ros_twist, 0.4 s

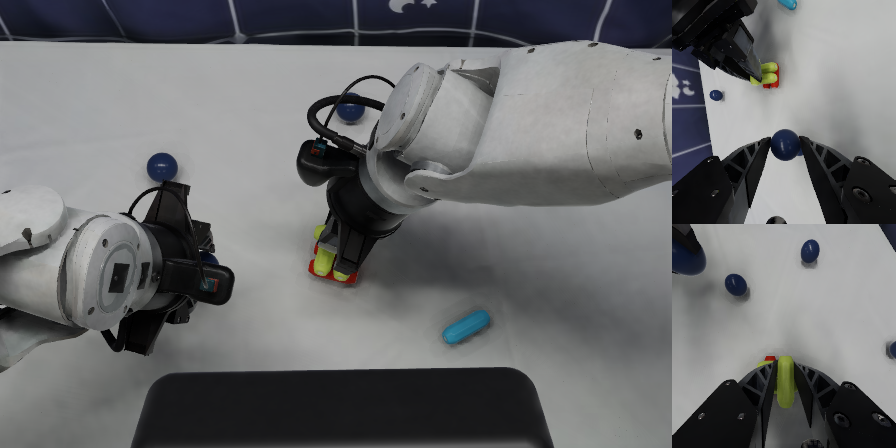R 418 3 53, 10 39 -92, 97 -25 0, 18. L 354 132 102, 38 -26 -89, -88 21 -43, 34. Camera -1 4 867, 47 0 -88, 1 -100 1

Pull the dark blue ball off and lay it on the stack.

right_twist: {linear: {x: 0.001, y: 0.000, z: 0.000}, angular: {x: -0.02, y: 0.00, z: 0.00}}
right_gripper: {position: 0.065}
left_twist: {linear: {x: 0.000, y: 0.000, z: 0.000}, angular: {x: 0.00, y: 0.00, z: 0.00}}
left_gripper: {position: 0.000}
